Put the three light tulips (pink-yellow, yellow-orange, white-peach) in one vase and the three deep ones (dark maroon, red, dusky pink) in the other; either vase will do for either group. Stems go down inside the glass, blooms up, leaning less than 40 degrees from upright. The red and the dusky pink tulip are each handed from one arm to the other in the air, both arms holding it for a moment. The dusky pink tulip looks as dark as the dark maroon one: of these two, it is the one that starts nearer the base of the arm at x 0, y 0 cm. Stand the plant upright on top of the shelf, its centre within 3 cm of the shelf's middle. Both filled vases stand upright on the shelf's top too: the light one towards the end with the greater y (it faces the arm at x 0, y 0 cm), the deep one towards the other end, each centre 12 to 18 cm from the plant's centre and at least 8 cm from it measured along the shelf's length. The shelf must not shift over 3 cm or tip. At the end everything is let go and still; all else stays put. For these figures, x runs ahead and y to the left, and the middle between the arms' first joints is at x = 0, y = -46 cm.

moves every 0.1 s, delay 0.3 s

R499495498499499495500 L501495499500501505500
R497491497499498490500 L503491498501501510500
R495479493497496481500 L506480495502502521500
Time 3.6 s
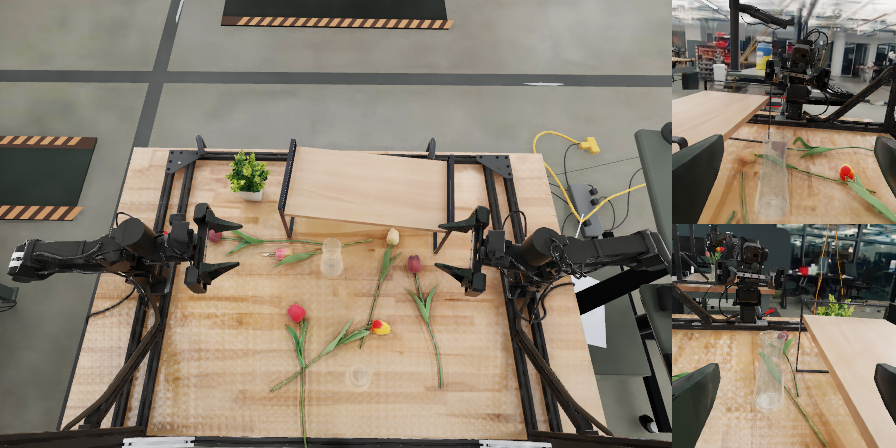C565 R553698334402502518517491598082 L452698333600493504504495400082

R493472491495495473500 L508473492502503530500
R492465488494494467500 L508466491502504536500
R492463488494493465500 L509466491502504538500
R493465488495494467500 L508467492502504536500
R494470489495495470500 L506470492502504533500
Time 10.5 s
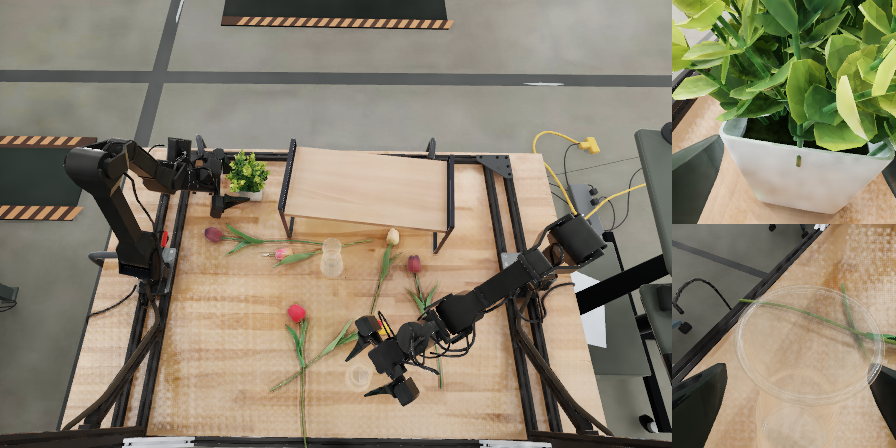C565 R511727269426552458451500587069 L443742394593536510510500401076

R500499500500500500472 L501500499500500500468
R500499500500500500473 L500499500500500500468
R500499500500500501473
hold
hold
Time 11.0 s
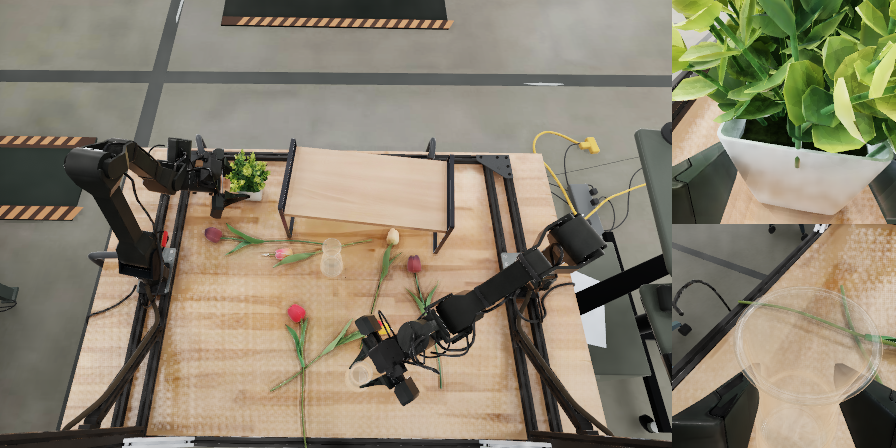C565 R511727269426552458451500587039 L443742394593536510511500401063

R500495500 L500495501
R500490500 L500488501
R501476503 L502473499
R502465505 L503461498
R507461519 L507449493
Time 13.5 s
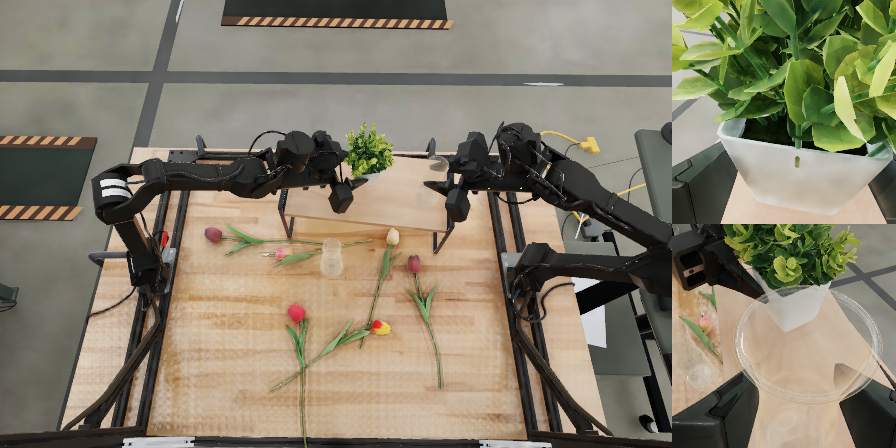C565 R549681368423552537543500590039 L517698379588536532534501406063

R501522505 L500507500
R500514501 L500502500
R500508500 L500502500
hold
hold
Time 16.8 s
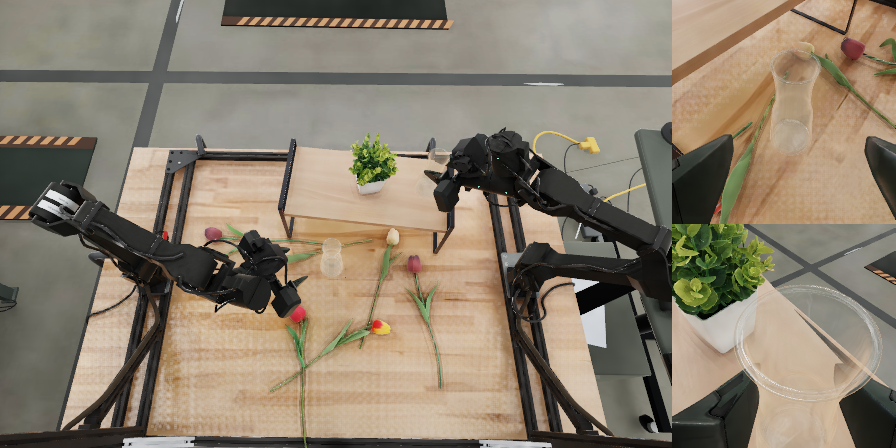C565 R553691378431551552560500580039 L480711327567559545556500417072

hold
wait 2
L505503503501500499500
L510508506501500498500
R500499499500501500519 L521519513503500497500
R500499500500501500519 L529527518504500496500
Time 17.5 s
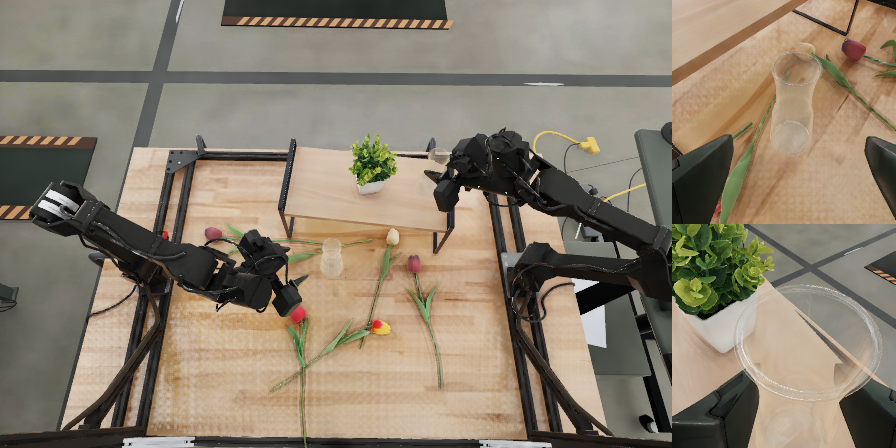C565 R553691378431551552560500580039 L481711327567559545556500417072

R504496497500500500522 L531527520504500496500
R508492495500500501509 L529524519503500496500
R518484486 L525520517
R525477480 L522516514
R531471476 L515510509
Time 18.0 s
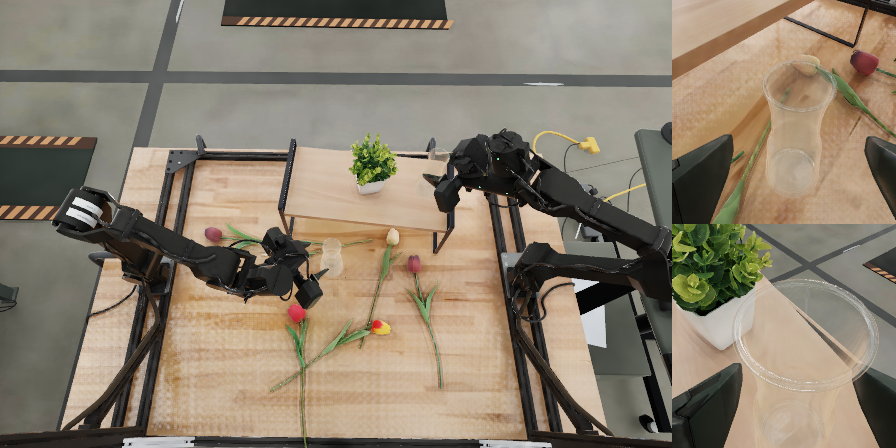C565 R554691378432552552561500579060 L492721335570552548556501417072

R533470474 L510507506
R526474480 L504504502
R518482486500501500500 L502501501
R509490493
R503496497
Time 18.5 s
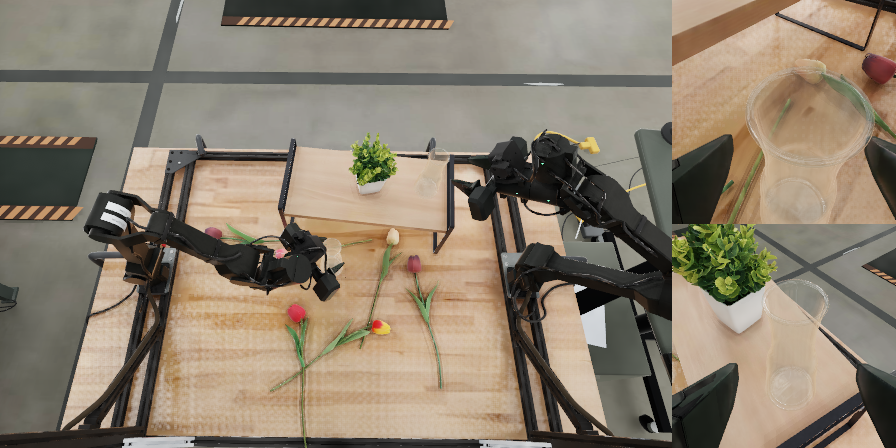C565 R565680368432551552560500580062 L500727340571551549556501417072

hold
hold
R501498500
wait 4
R494505496494499500500 L499501500500500500460
R488509492489499500500 L499501500500500500460
R477521482479499498500 L499501500500500500460
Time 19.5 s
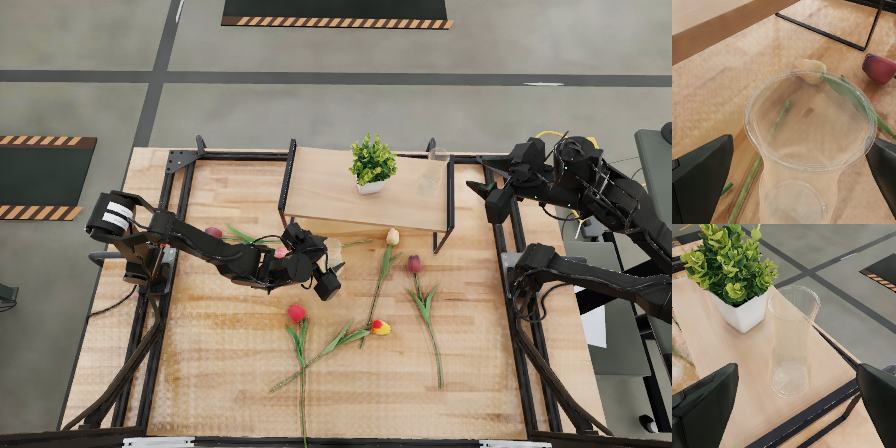C565 R571674364431549553561500579062 L501728341571551549556501417072

R469530474471499496500 L500500500500500499471
R467537465466501493495 L499501501500500500473
R469539460465502491495 L499501501500500500473
R474540454467504487494 L500495500500500500473
R479539451469506484500 L500491500
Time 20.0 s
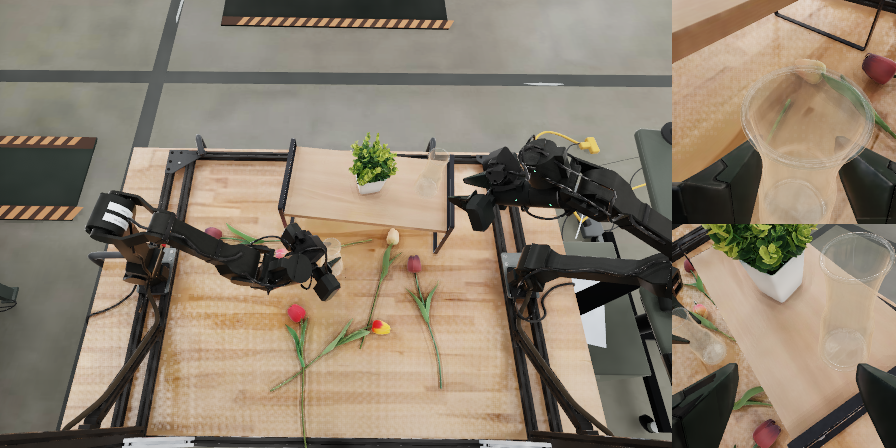C565 R561684356433566533560523576062 L500728340571551549556501417039

R487538448474509480495 L499476500
R492539448477511478500 L498463501
R500539447482512476495 L492450502
R505538448485514474500 L486445504
R511535450490514474500 L481439505
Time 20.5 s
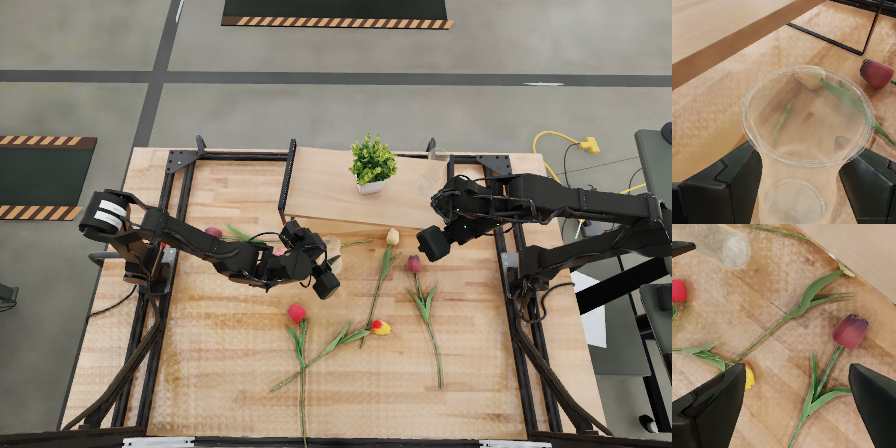C565 R550705332457590498578538550054 L500722340571552549556501417039

R514534454494514475500 L477438505
R513524467497510482500 L476441508
R509515479499507488500 L478445512
R505507491500503494500 L484461528500502500490
R502502497 L490472542500504499490
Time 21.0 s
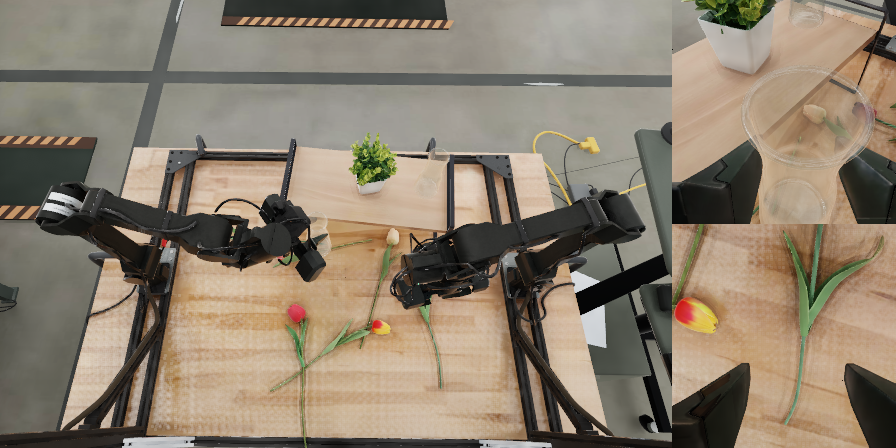C565 R555722308496599486597508524050 L492694342571551549556501417039

R500500500 L495487555500505499490
L499494561500505499490
L500500562501505499490
L501503558501505500490
L501513541501504499490
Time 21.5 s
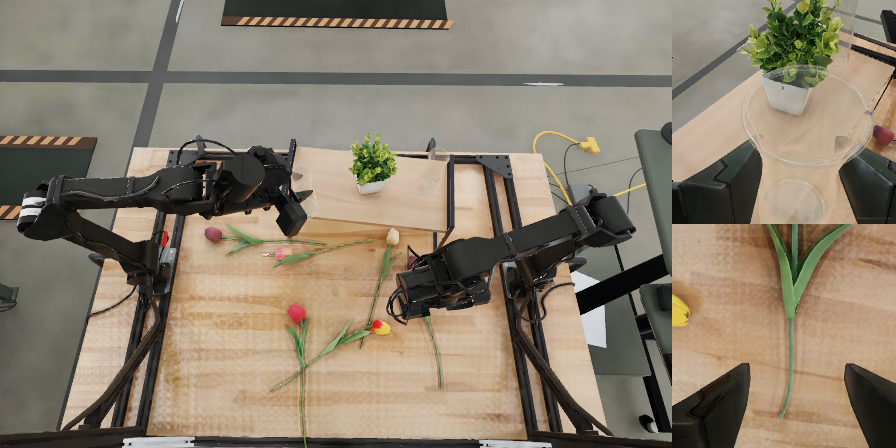C565 R557725304503599486598500520050 L486680358573552545553500415039

L501522527
L501526511
L501524503
L501514499
L500507500
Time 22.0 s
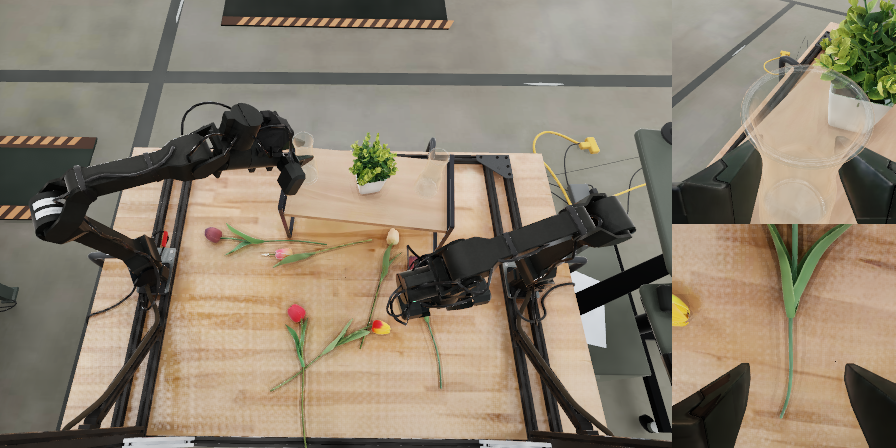C565 R556725304503599486598500520050 L486686383576551541548500412039

hold
hold
hold
hold
R500507499500499500493
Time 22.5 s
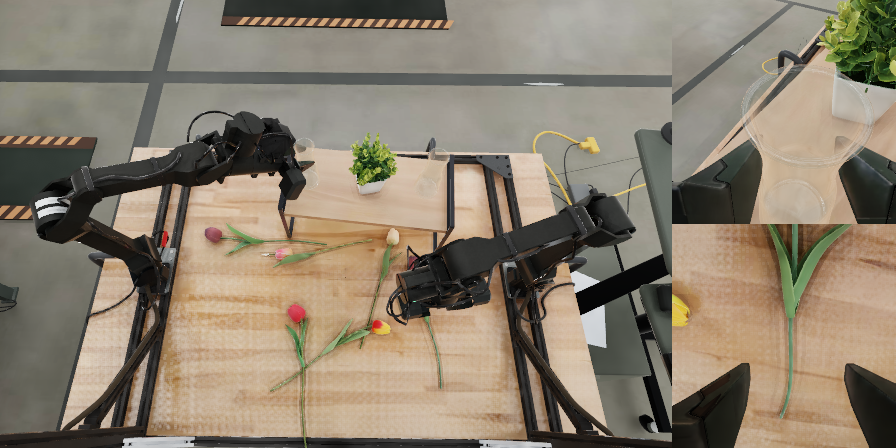C565 R556725304503599486598500520050 L486691383576550541547500412039

R500512497500499500493 L500500501
R501527494500499500485 L500499500499500501519
R501537492500499500489 L500499500499500502519
R501540492500499500486 L496496497499500501522
R501538493500499500492 L492491495500500500509
R500531494500499500494 L481483490
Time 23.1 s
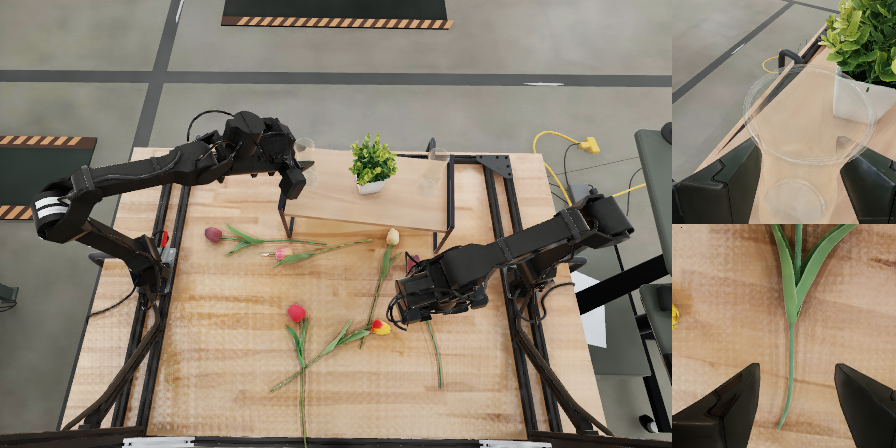C565 R557732303503599486598500522036 L486691383576551540547500412047

R500525496 L473478486
R500516498 L466472482
R501510499 L464470481
R500504499 L472474484
L481480490
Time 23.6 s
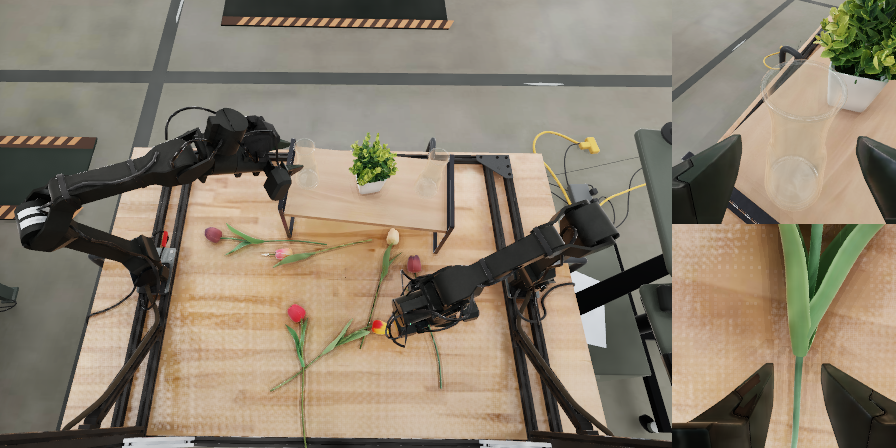C565 R557748300504599486597500524025 L477685379575552540547500412062

L491490495
L497495499
hold
hold
R500500501500500500476 L506502494496500500500
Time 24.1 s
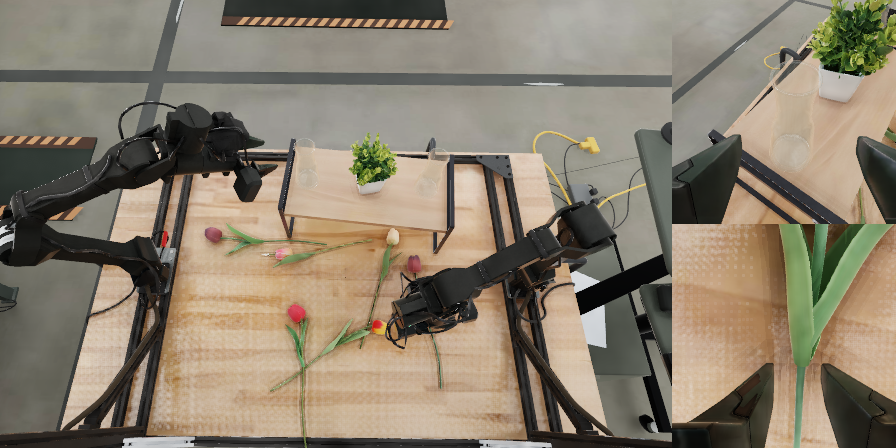C565 R557750299503599486597500524025 L467676373575552540547500412062

R500500500499500500476 L512503488491500500500
R500500500499501500487 L524508474482499501500
L533512464476498501500
L537516453472496503500
L536517450472495505500
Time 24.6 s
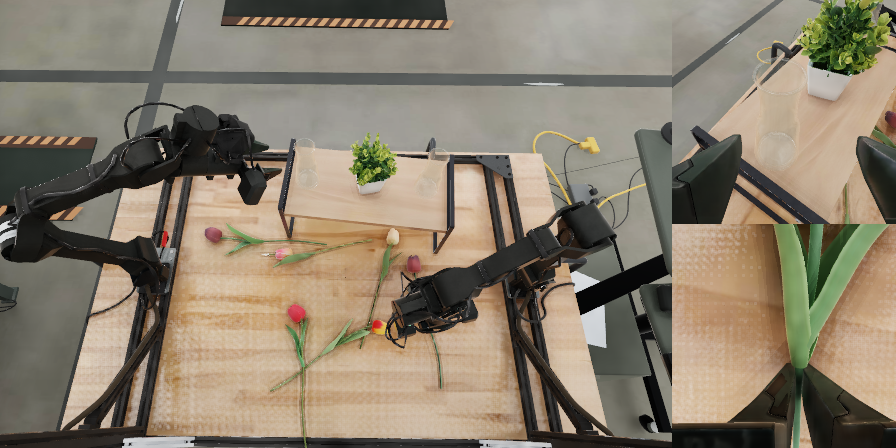C565 R557750300504599485597500523004 L470677370575556536547493412062

L532518446474494507495
L528520445476493509495
R500494500 L523520443478492510495
R500489501 L520521442480491510500
R499475500 L515523441482490511500
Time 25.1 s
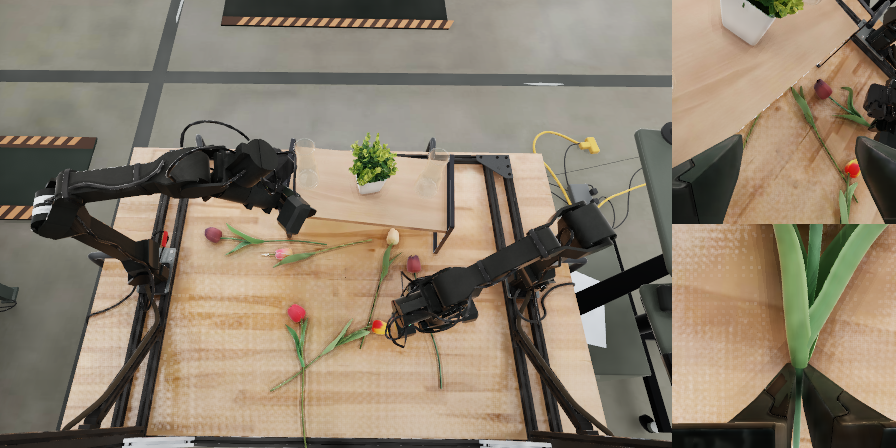C565 R557750300504599485597500523003 L487685345567573513557460428060

R500465500500499501498 L511523440484490512500
R491456504500494508498 L506523440486489512500
R483453509500489513498 L503525440487489513500
R473447516502481522498 L498524440490489513495
R469444521504476527498 L494525441492488513495
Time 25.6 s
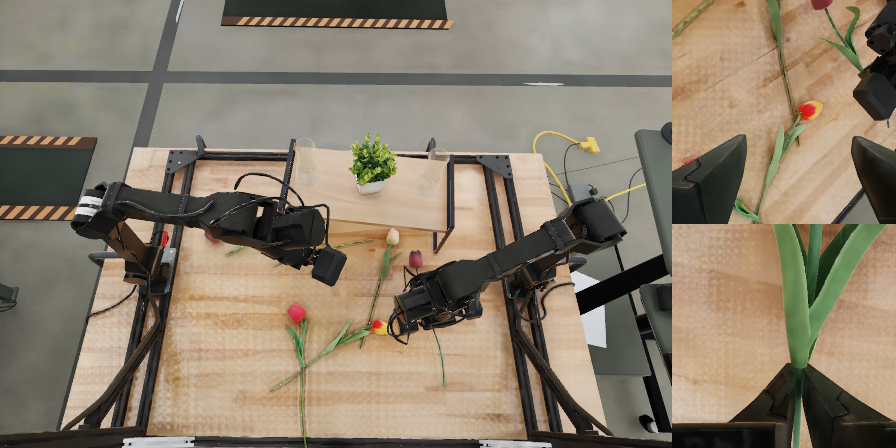C565 R557739300502599485597502524003 L495697315551586498575454453057

R471441525508475530498 L489526441494488512495
R476439527511477530498 L486527442495487512500
R483437529515479528498 L482528444497487512500
R489436531518481527498 L479527446498487511500
R495436532521483526498 L476526450500487510500
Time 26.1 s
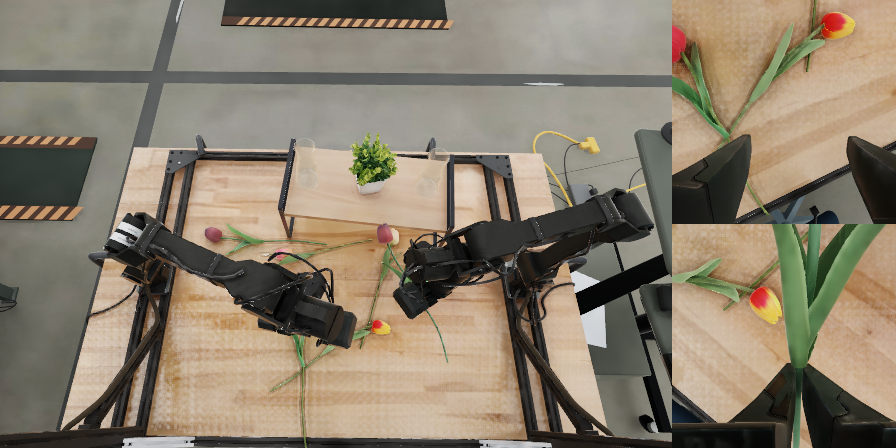C565 R543712309467593485575535557003 L493710285532595493592468476051

R501437532523486525498 L475525454501488509500
R507442537523492522498 L481518468501491506500
R510446542522497519498 L487511479501494503500
R514453550521504515498 L495504491501497501500
R517456553520509513498 L499501497
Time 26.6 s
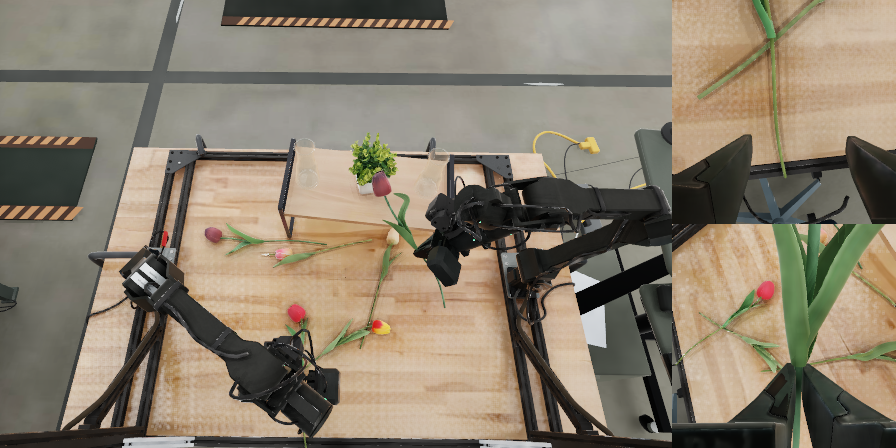C565 R539680324432573497534536587003 L482723261516599498599484498051

R523460553520513511498
R528460552520514509498
R535461548522515507498
R539460545522515506498
R528468538518513504498
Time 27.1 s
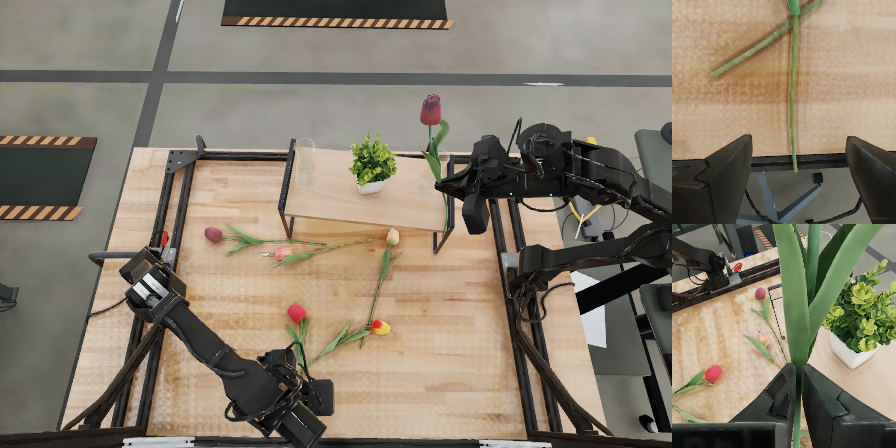C565 R547657350418551527538512592003 L480725257514599500599486502051

R517475535515511502498
R493489530509506501498
R478498529504503501498
R476503520
R483503514
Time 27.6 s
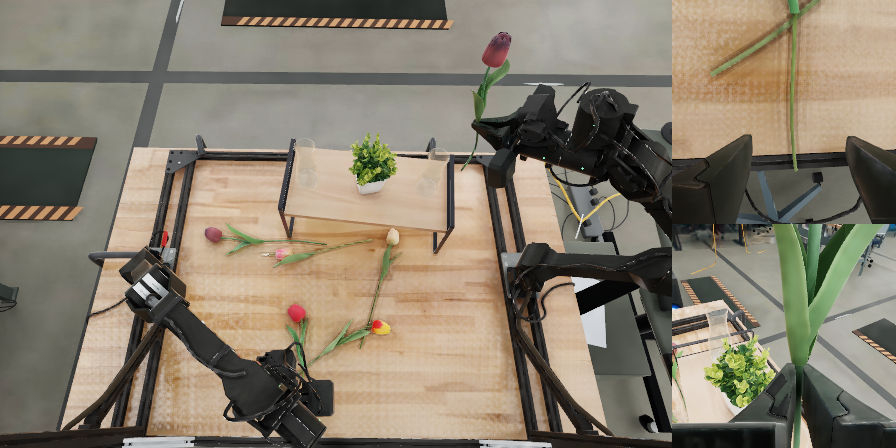C565 R560641370424530558557488581003 L480725257514599500599486502051

R491502507
R498499502
hold
hold
hold
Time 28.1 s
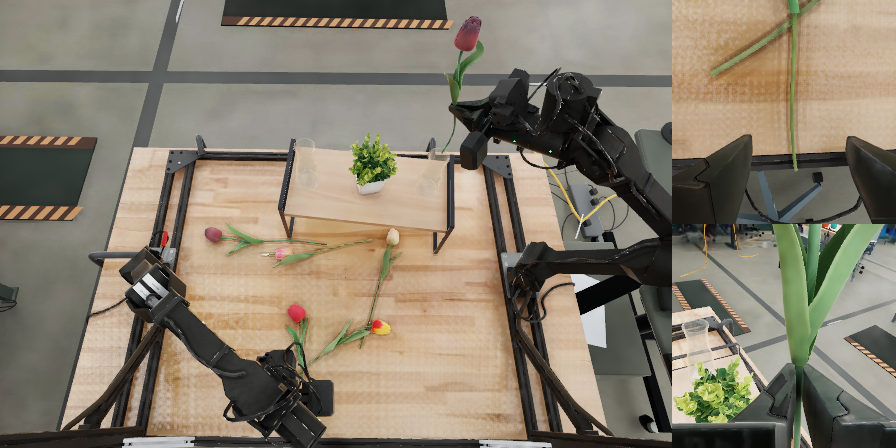C565 R551642378425530559558486580003 L480725257514599500599486502051

hold
R500503499 L500506499499500500492
R499506498 L501512499499500500492
R498514499 L504526498500500501485
R499519499 L506535498500500501489
R497526500500501498498 L505540498500501500486
R495528500 L505538498499500500492
R492531501500500497498 L504530498500500500494
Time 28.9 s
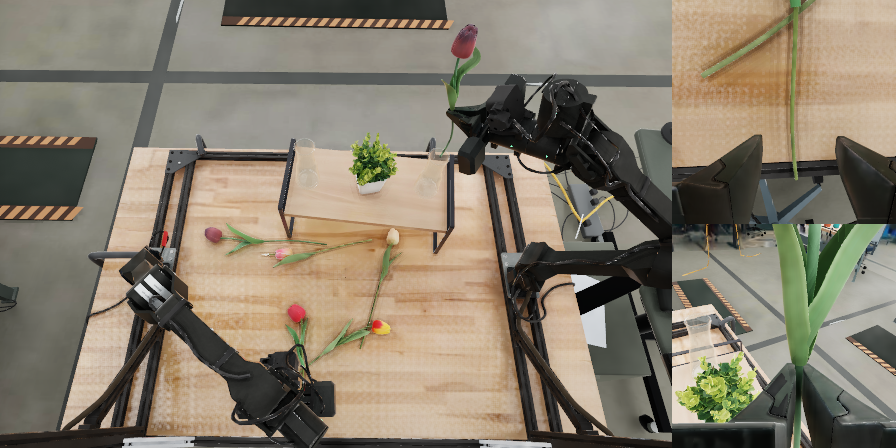C565 R551646378425530559557486581004 L481732257514599499599486502037

R492533501500500496498 L504523499
R493534500500500495498 L502515500
R495534501501500495498 L501510500
R499533501501500495498 L500504500
R501531500501500495498
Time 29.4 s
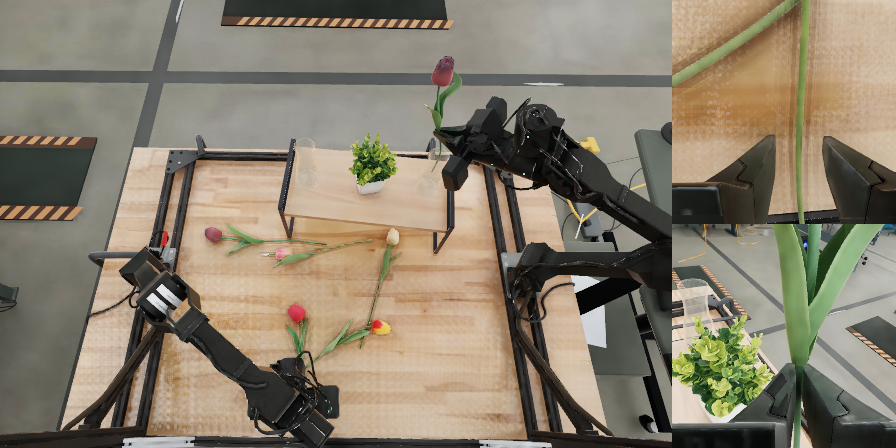C565 R548659378426533559557484581004 L482747256513599499599487501025

R502523500500500496514
R502516500500500498506
R501507500500500499515
R500502500500500500510
R500500500500500500508
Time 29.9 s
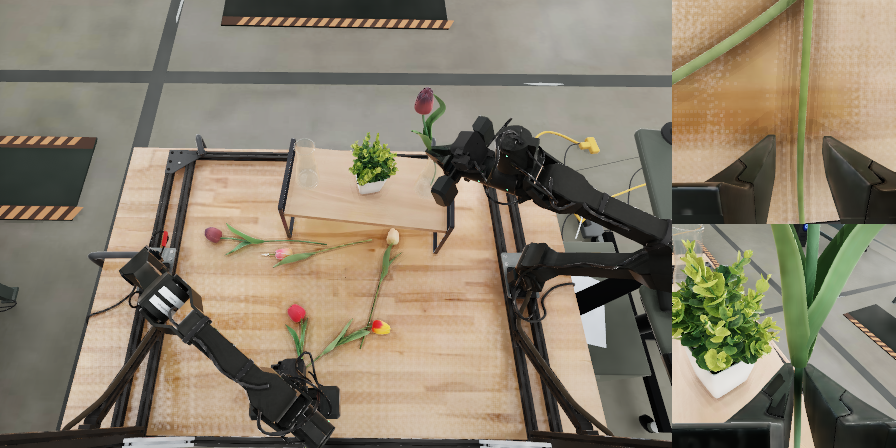C565 R548676378429539559555478581008 L483750256513599499599487501025

hold
hold
hold
hold
hold
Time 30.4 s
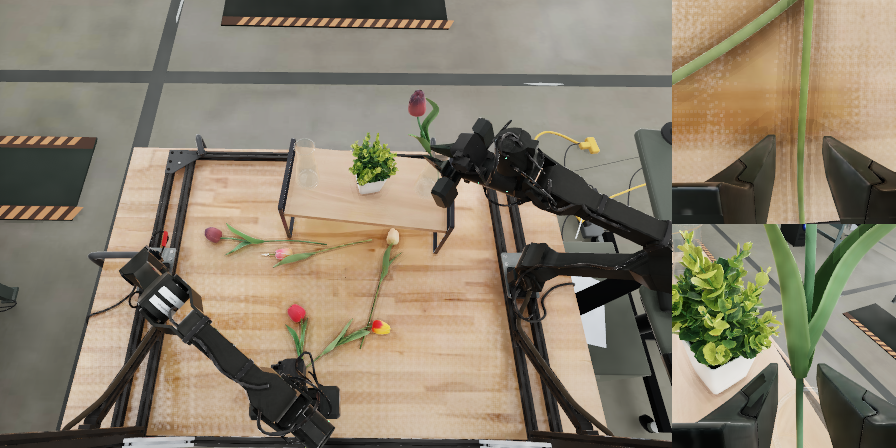C565 R548677378429539559555478580020 L483750256513599499599487501025

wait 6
R504499497 L500501501
R509498493 L500502501
R519497485 L501501501500500500491
R526496479 L501501501500500500491
R534493470500499500512 L501501500500500500479
R539490465500498501512 L500501500500500500483
R531485457499490504515 L501499500500500500494
R521482453498484507509
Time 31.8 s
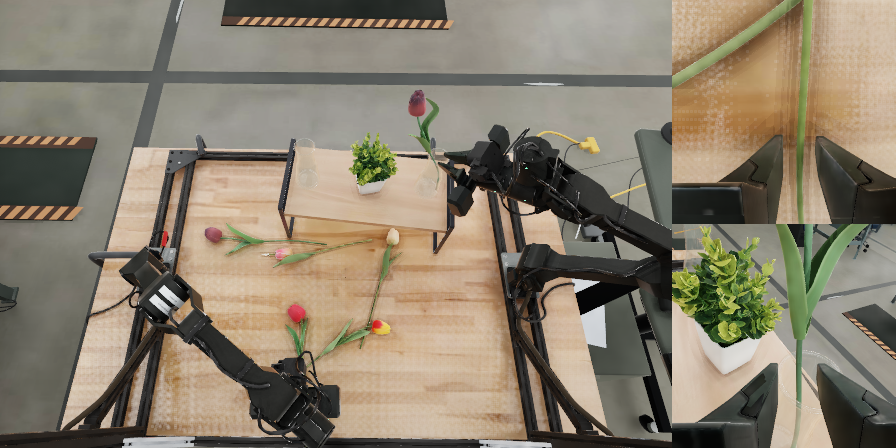C565 R557675371429539559554477581022 L483750256513599499599487501012

R494481453497478509506 L500494499
R472482457497475510500 L500488500
R455485459497475509500 L499476501
R450485459497476508500 L501465501499501499498
R451488455497478507500 L505456507498507495498
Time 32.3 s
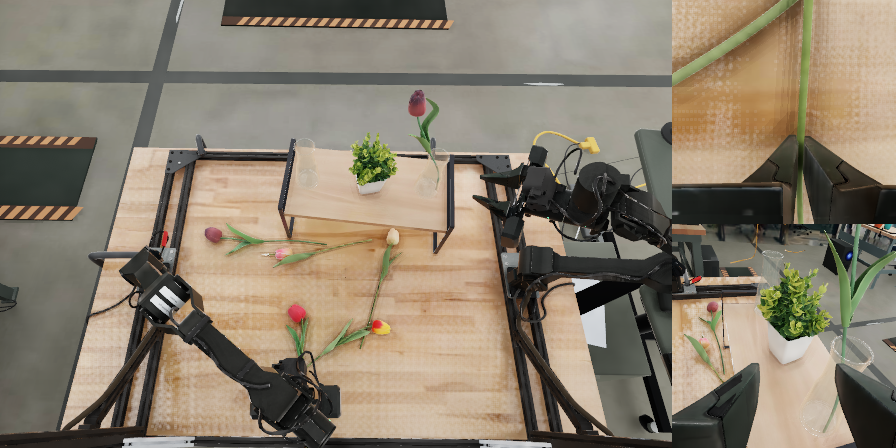C565 R565665348413530539536484592040 L483749256513599499599487501003

R455490451496478508500 L509452513497514491498
R462493447496478507500 L514448523497524483498
R467494448496480506500 L517445531497530477498
R478496460497485504500 L514445537501533473498
R487497473497490503500 L510446541504532471498
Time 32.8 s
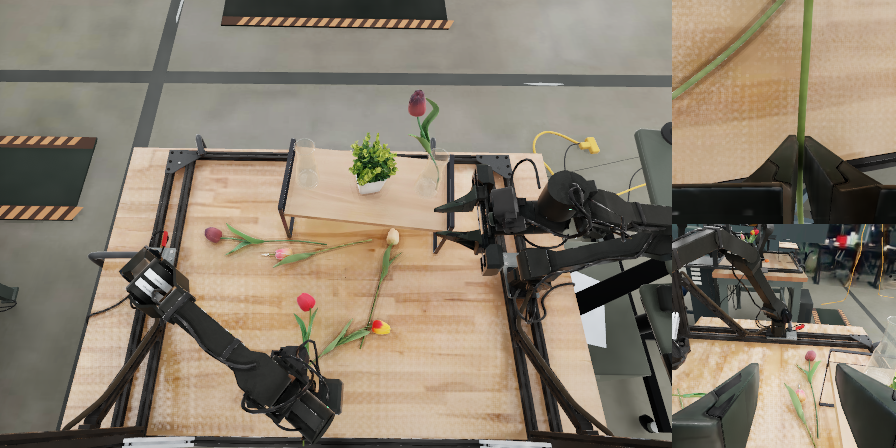C565 R541659326402518499498492600040 L485730260521598494597478489003

R494499487499496501500 L503450543509529469498
R498501495 L499453544512527467498
L493457542517524467498
L490460542520522466498
L503465535521518467498
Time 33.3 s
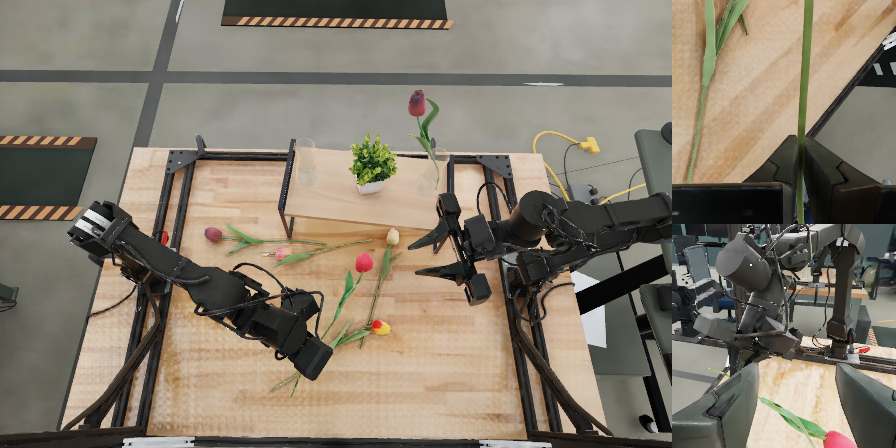C565 R532659310403514479478496598040 L490703280557579477557442441003

L518470529522514467498
L539473520523510466498
L553475516524507466498
L555477516525503467498
L549479519525501468498
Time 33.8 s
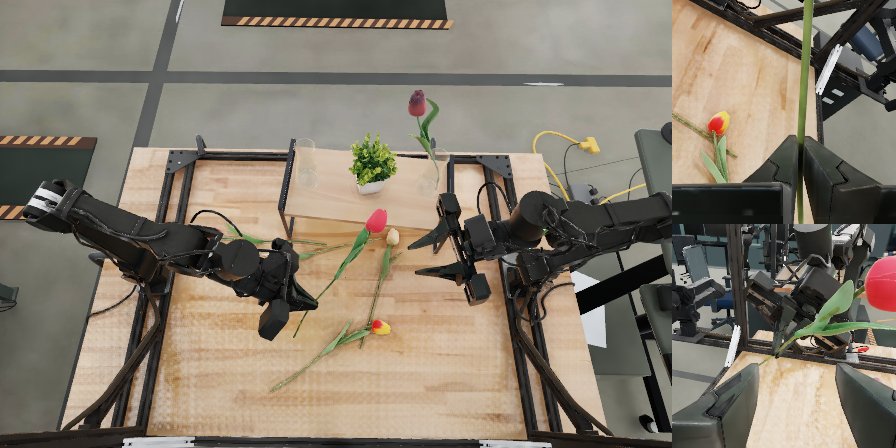C565 R531659310403514479479496598040 L494686298585546476500453412003

L534485516519499476498
L521491512513498485498
L509496504506499494498
L503499501
hold
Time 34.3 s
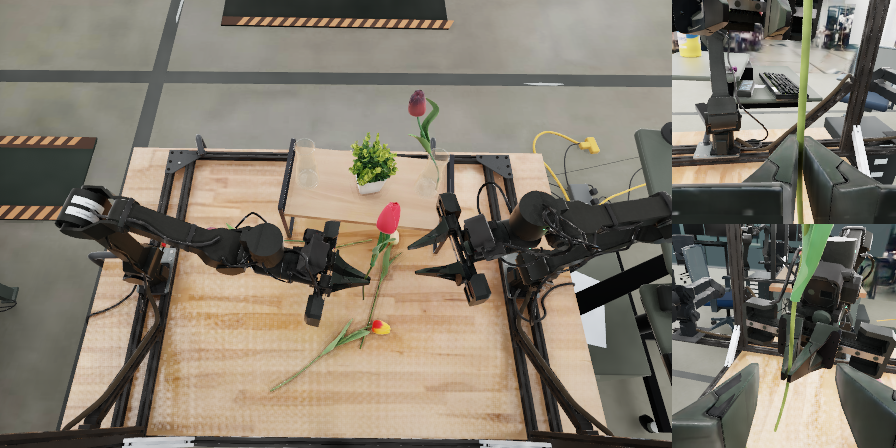C565 R531659310403514479479496598040 L517676306598507481481496402003

hold
hold
hold
hold
hold
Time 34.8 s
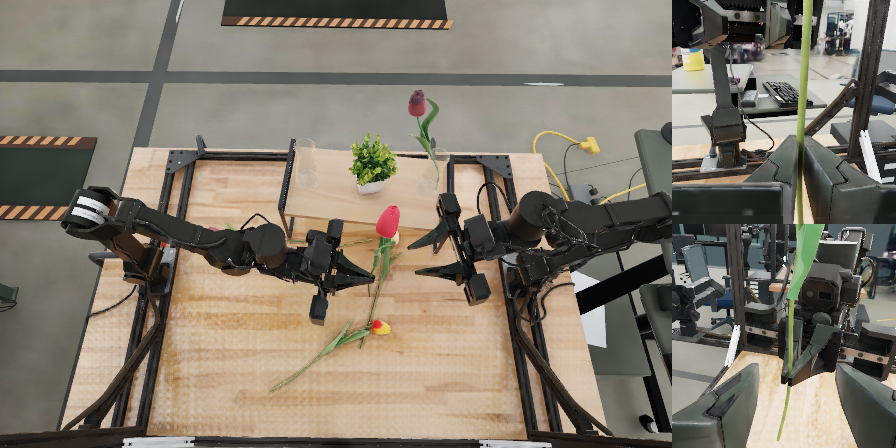C565 R531659310403514479479496598040 L519676307598505482482500402003

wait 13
R493500499
R487500498
R474500494500499501492
R465501491500499501492
R463501491500499500491
R467500492500500500495
R476501495500500500493
R484501497500500501495
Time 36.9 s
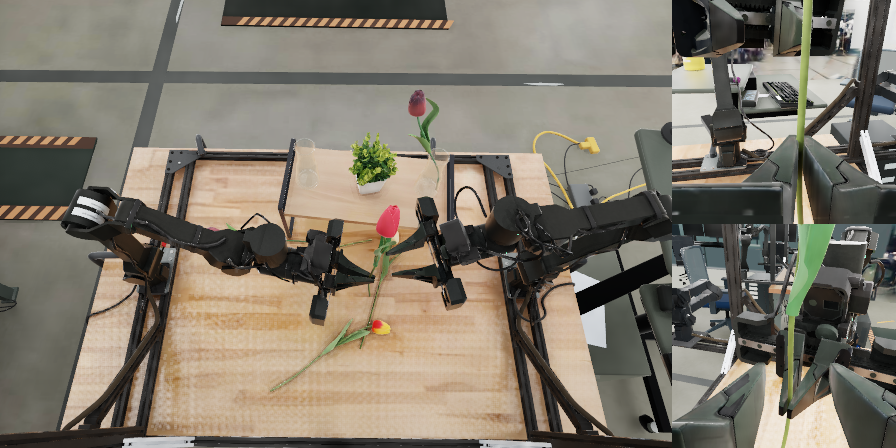C565 R520660308403514479478496598033 L519676307598505482482500402003

R493500498500500501473
R498500499500500500475
R500499499500499500487
hold
hold
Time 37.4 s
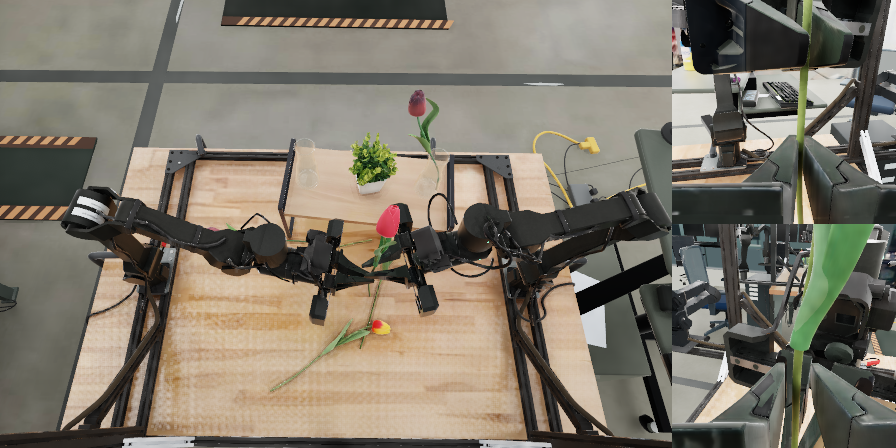C565 R511661306403514479478496598008 L519676307598505482482500402003

hold
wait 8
L500500501500500500521
L500500501500500500521
L494499502500500500523
L487501502500500500510
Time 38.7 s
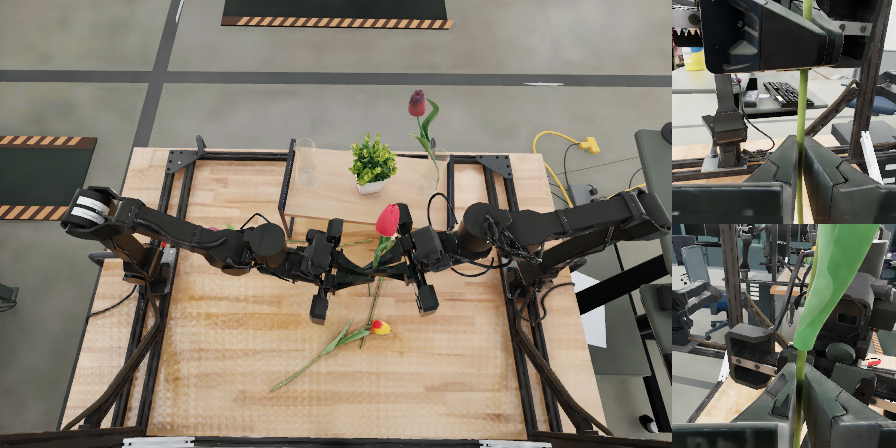C565 R511661306403514479478496597003 L519676307598505482482500402005

L475501505499500500505
L466502508497500502500
R505495507500502500499 L470511510489498508500
R510490514500504500499 L478519512481495513500
R522480526500507499499 L487528513472492518500
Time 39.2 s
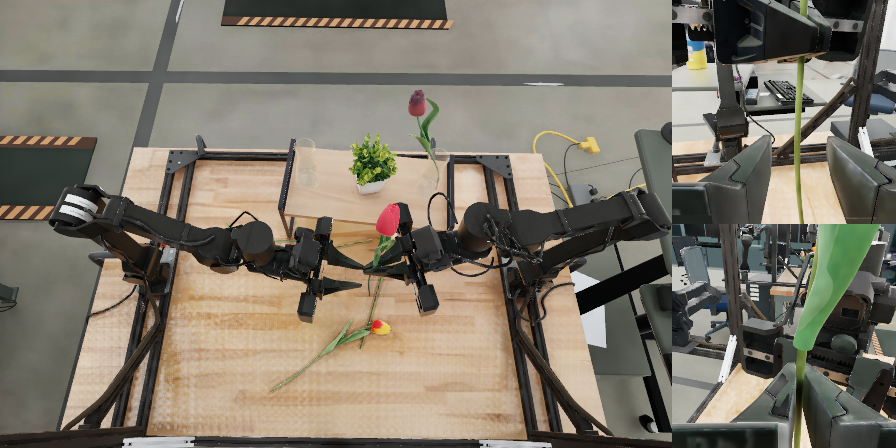C565 R511660306403514479478496597003 L514676308598505482482500402030

R531474535500509499499 L493534514466489521500
R540470539500511500499 L493535514464486522500
R544472537500511500499 L491534514465483522500
R551475534500511500499 L489532515466481520500
R554479531500512500499 L487532515466479519500
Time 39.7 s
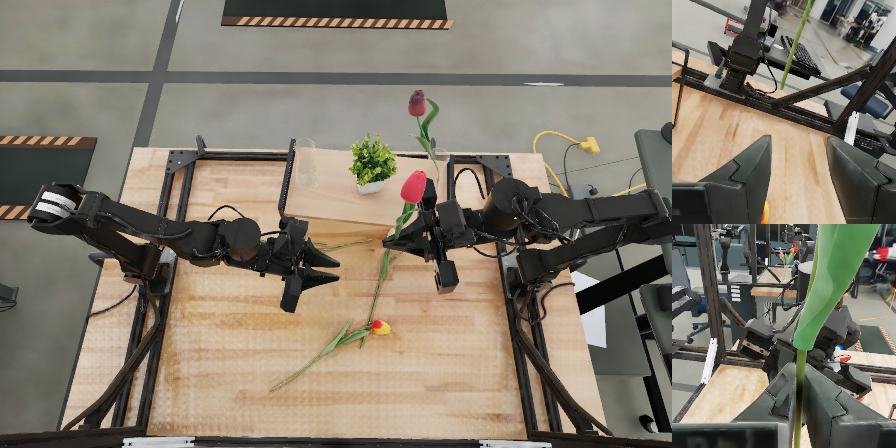C565 R521652317402514489488496599003 L502688314596525489501455410030

R550485533500514500499 L484531516467476518500
R546488537500516500499 L482530515468474518500
R536493547501521499499 L479528516470472517500
R528496555501525499499 L478527516472470516500
R526498558501526500499 L475526515474468515500
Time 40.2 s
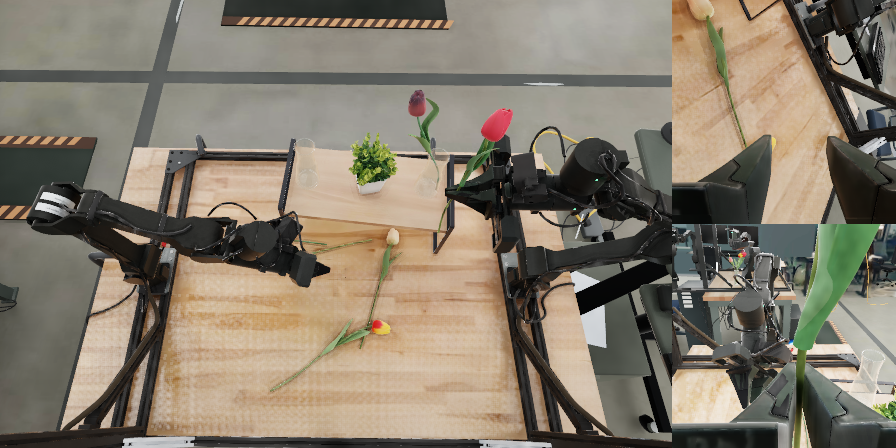C565 R544641333401514508507496600003 L496703320586551498544424452030

R528499559501527500499 L474524515475467514500
R517501552501522500499 L471522517477465513500
R505502545501516499499 L471519519479463512500
R488503536501508500499 L469517523481461511507
R476503529500504500499 L469515526483460510507
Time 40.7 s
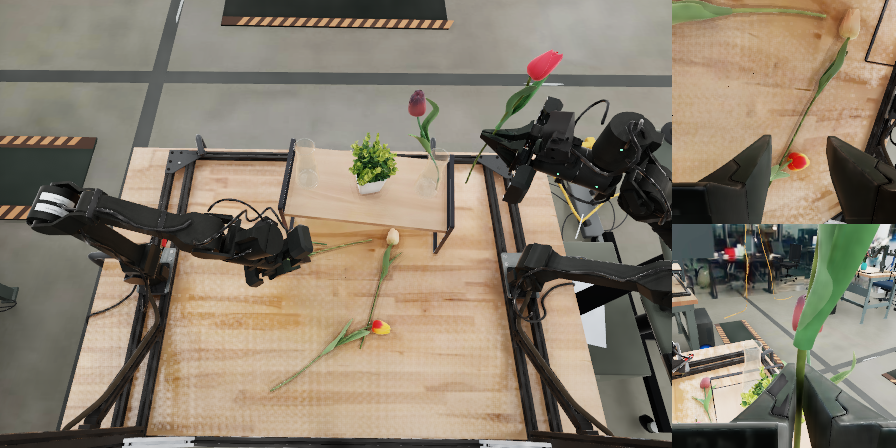C565 R562637362415512551551494586003 L483716328564576511572436528030

R477503519 L467512527486458508509
R484502513 L465510526488458508505
R492502507 L465508523491459507507
R497499501 L466507521492460506505
L475504514495471504505
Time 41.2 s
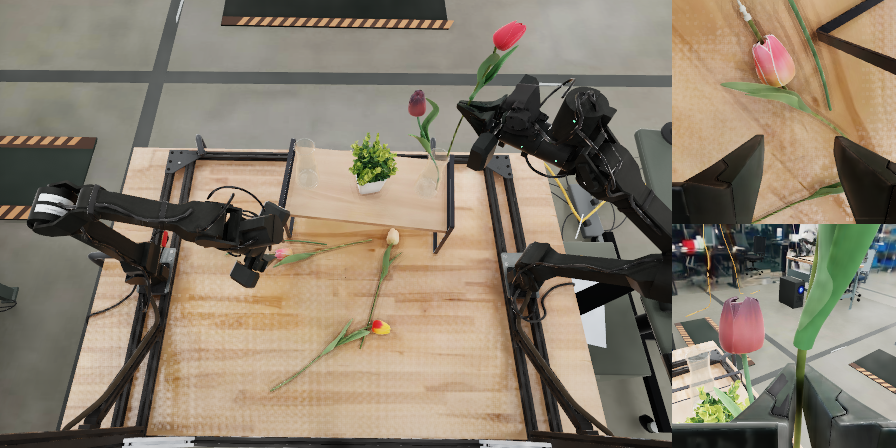C565 R554641379422515561560493579003 L468724340537590523539463584039

L483502510497480503500
L492500504499492502500
L497500502
hold
hold
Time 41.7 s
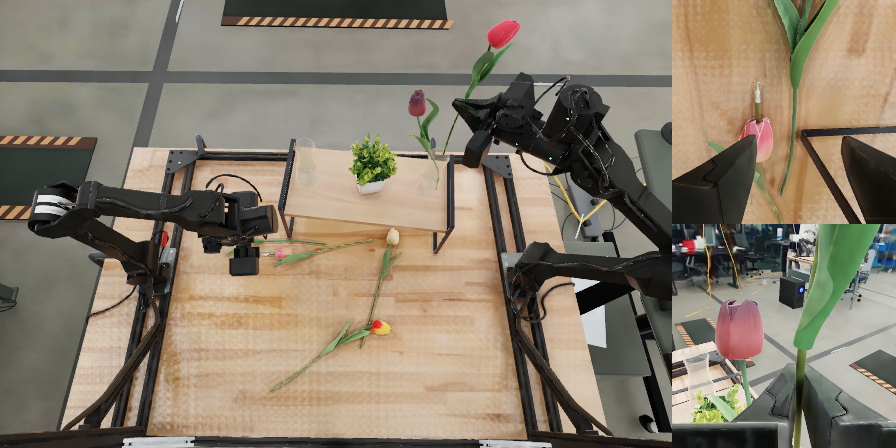C565 R553640380422514560560493580003 L455726348516595528494473596046

hold
R500503500 L502505501500500499496
R500507500501499501499 L503512503
R500514501 L505525507500500500484
R500519501 L507535510500500501486
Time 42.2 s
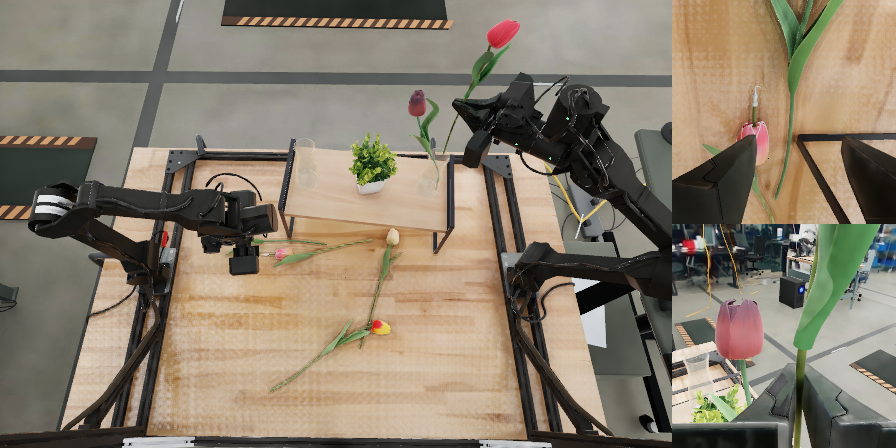C565 R553641380422514560560493580003 L455726349515595528493473596046

R500526501499499500499 L507538510500500500482
R500527500498500500499 L506536510500500500489
R499531499496500500499 L505529508500500500493
R499533500495500500499 L504522507
R499535501495500499499 L502514504
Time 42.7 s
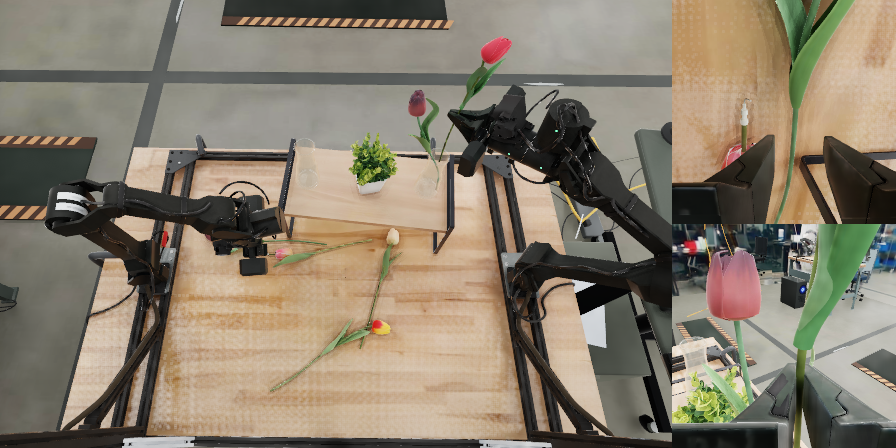C565 R553650380421514560559494580003 L458740353516595528492473596024

R499535500495500499499 L501510502
R500534500496500500499 L500505501
R500533500496499500499
R500524500497499500514
R500516500497500500506
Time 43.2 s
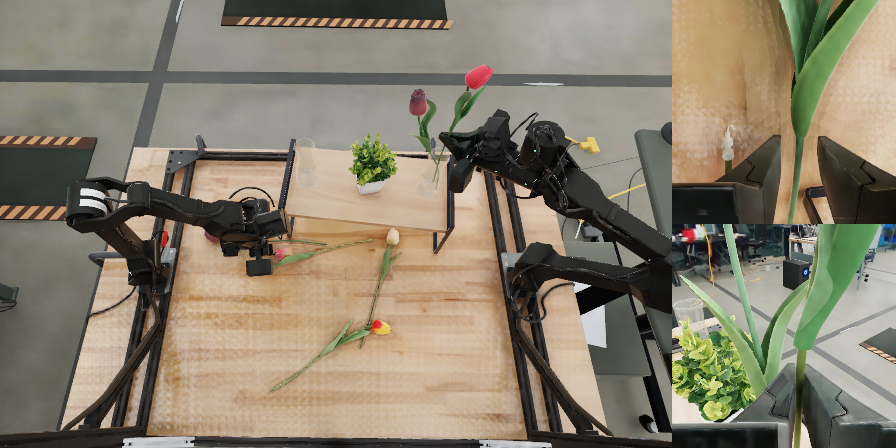C565 R553667380422520559560500580003 L459748355516594528492473596020

R500507500499500500516
R500502500500500500511
R500500500500500500509
hold
hold
